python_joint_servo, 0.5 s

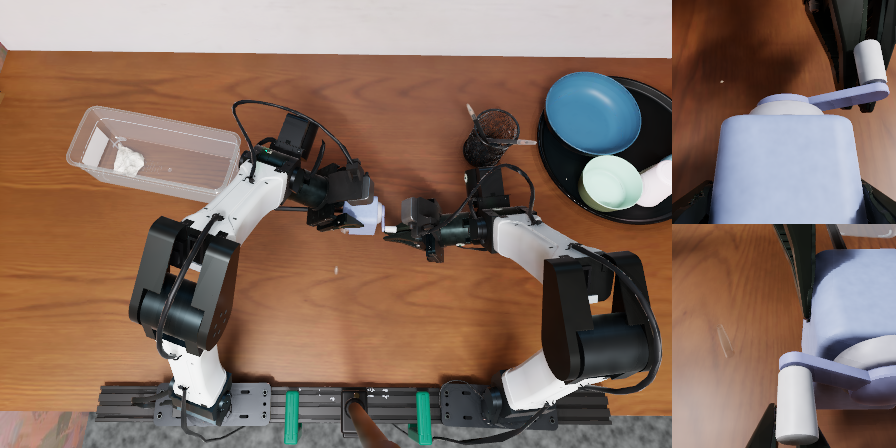R joints 8 101 47 -17 -63 -69, 293 -64 86, 4 90 -44, 100 -5 -1, 7. L joints -20 112 74 -36 48 65, 336 -1 103, -6 -75 -65, -100 6 2, 57. Camera 32 43 895, 33 0 -94, 1 -100 1
right.servo_j([0.138, 1.770, 0.820, -0.300, -1.095, -1.199])
right.gripper.move(0.007)
left.servo_j([-0.350, 1.948, 1.285, -0.629, 0.837, 1.136])
left.gripper.move(0.057)

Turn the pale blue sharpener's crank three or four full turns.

right.servo_j([0.125, 1.711, 0.929, -0.312, -1.100, -1.201])
left.gripper.move(0.016)
